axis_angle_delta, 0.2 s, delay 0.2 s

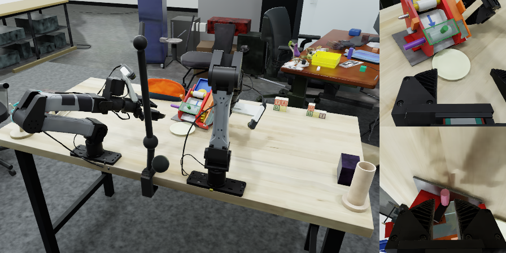R 398 -151 53, 45 31 -84, -89 17 -41, 32. L 228 78 131, 68 -66 -32, -70 -72 2, 93. Camera -879 -484 740, 81 31 -49, 36 -93 0

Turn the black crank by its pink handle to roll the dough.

right position: 0.5 0.4 -1.3; rotation: -0.93 -0.37 0.06 0.6; gripper: 3.1
left position: 0.0 0.0 0.0; rotation: -0.15 -0.63 -0.76 0.1; gripper: 9.3
